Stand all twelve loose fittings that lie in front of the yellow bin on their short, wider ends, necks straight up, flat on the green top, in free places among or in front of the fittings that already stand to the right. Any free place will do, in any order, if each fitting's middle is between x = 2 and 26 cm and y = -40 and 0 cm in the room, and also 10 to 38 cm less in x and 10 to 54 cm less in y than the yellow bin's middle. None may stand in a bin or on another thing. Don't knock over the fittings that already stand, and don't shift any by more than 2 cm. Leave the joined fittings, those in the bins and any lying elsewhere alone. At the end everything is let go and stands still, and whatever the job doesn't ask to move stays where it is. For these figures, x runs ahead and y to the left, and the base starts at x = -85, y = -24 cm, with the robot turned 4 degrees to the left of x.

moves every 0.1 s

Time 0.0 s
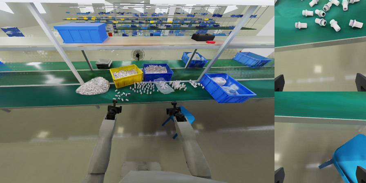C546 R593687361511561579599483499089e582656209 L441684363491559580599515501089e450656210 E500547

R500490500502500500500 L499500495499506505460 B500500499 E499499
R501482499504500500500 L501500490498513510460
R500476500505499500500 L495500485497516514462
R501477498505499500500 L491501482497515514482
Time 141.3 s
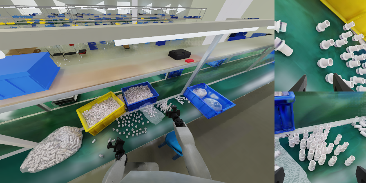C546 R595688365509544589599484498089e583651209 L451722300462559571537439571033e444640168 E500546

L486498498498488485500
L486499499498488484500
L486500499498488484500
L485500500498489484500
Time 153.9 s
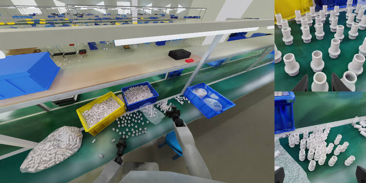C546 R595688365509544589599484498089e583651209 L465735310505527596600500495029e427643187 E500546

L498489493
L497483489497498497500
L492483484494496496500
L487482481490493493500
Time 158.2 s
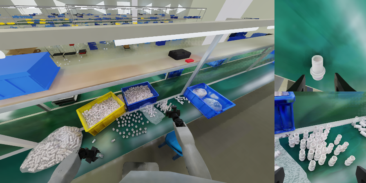C546 R595688365509544589599484498089e583651209 L412736268535594502527488595036e403626177 E500546

L501507499
L502506500
L500506501
L500507501
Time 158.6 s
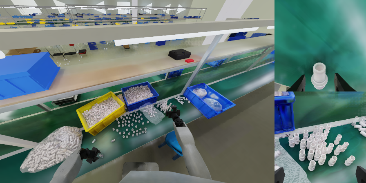C546 R595688365509544589599484498089e583651209 L413739268535594502527488596036e404628178 E500546

L500506501
L500506500
L500506500e509505501
L501503500e509505500
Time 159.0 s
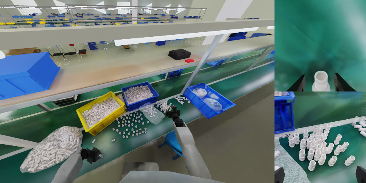C546 R595688365509544589599484498089e583651209 L413742268534594502527488595036e405629179 E500546

L503501500
hold
hold
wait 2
L496496500
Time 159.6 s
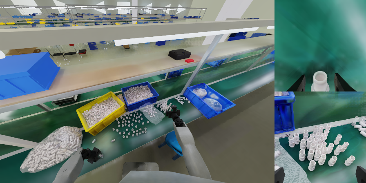C546 R595688365509544589599484498089e583651209 L414743268535594502527488596036e407630179 E500546

L493494501
L495495501500500500464
L497497500500500501464
L500498500500500500478
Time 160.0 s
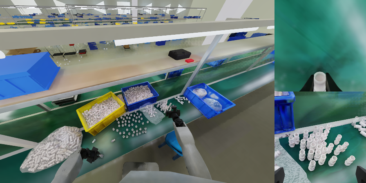C546 R595688365509544589599484498089e583651209 L412742269535594503526488596015e406630179 E500546

L500498500500500500487
L500491500500500500487
L500483499500500500487
L502478501506504504490
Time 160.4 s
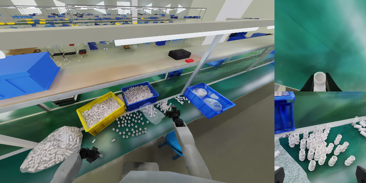C546 R595688365509544589599484498089e583651209 L412738269534594504528486595015e406628177 E500546

L503477503512508508490
L511479505514510509490
L516482505513510509490
L519484509513510509490
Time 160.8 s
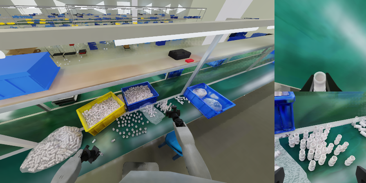C546 R595688365509544589599484498089e583651209 L415731273523596518542474587015e404623169 E500546

L520485513514509509490
L520488514514509509490
L522489514514509509490e498494495
L523491514513509509490
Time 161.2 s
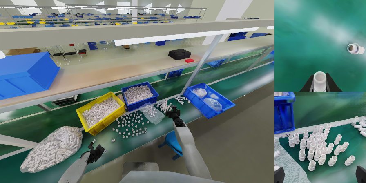C546 R595688365509544589599484498089e583651209 L424727279513593534557464574015e404622166 E500546

L521491515513510509490
L520492516514510509490
L520492517515509509490
L521493518514509509490
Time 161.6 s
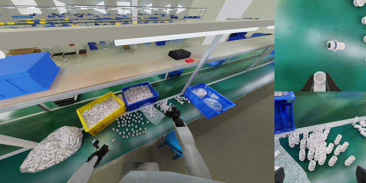C546 R595688365509544589599484498089e583651209 L431725284507586550572461558015e405622166 E500546

L522493519514509508490
L521493520515509508490
L520494520515509509490
L520497518514509509490
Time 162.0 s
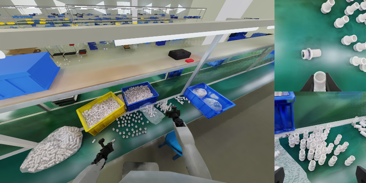C546 R595688365509544589599484498089e583651209 L440723291504575566584461539015e406624168 E500546

L522498518514509509490
L521498520514509509490
L521499520514509509490
L519501520514509508490
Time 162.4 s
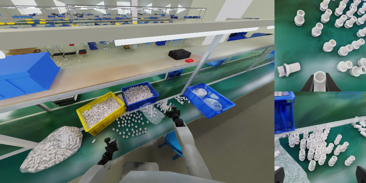C546 R595688365509544589599484498089e583651209 L448723298505561579593467519015e409628173 E500546

L518502520514509508490
L515504518514509509490
L513504516515509509490
L510506513514509509490
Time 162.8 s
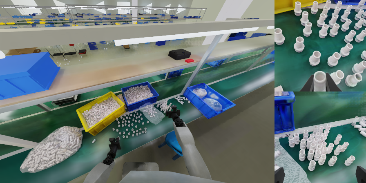C546 R595688365509544589599484498089e583651209 L454725304510545589598478501015e412633178 E500546

L508508510514509509490
L506509508514509509490
L504508506514509509490
L502507504513509509490
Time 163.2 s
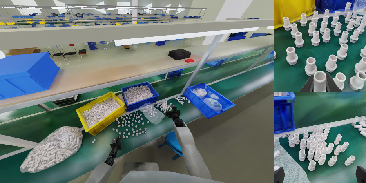C546 R595688365509544589599484498089e583651209 L456728306517528595599493484015e416637183 E500546

L501507503513509509490
L501508503508505505504
L501508502503502501500
L503506501
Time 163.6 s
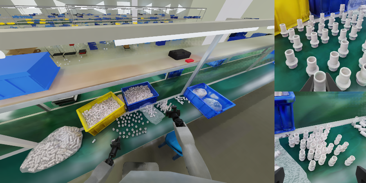C546 R595688365509544589599484498089e583651209 L455732307521520596598501478015e418639187 E500546

L504505501
L502507500
L502506501e512504500
L502503501e511503498
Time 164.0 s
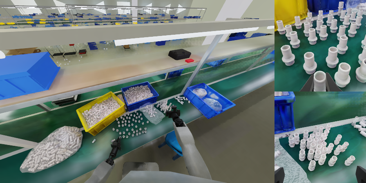C546 R595688365509544589599484498089e583651209 L456734308522520596597501477015e420640188 E500546

L503501500
L503500498
L502499498
L502499498
L502499498
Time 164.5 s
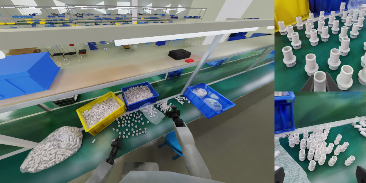C546 R595688365509544589599484498089e583651209 L455734308521520596598501478015e422641188 E500546

L502499499
L502499499
hold
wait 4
L500499500500500500517
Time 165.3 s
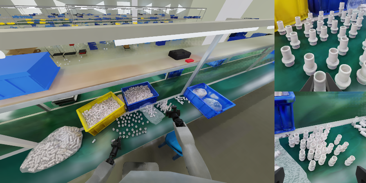C546 R595688365509544589599484498089e583651209 L456734308522519596597501478017e422641188 E500546

L500499500500500500517
L500499500500500500512
hold
L499494497
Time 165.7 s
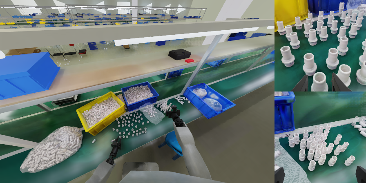C546 R595688365509544589599484498089e583651209 L456734308522519596597500478030e422641187 E500546

L498489494
L496483490497502502500e486487481
L491481488494505504500e475481480
L485478487490509507500
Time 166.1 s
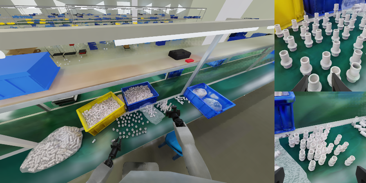C546 R595688365509544589599484498089e583651209 L457729304526525593596501473030e416636182 E500546

L482477486487512509500
L477478490488512510510
L480485494492508507510
L480488494492509507506
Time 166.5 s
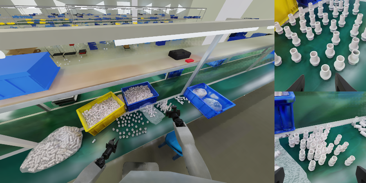C546 R595688365509544589599484498089e583651209 L450723300535542584591507459038e399625181 E500546

L478494494489511508500
L473496494487514509500
L467503499487512510500
L470505503487512511500
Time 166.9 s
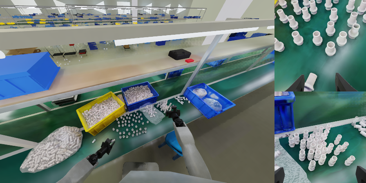C546 R595688365509544589599484498089e583651209 L441724296542561567581507442039e388617186 E500546

L478505507488513510500
L484506506488513509500
L486507505488513510500
L486507505488512510500
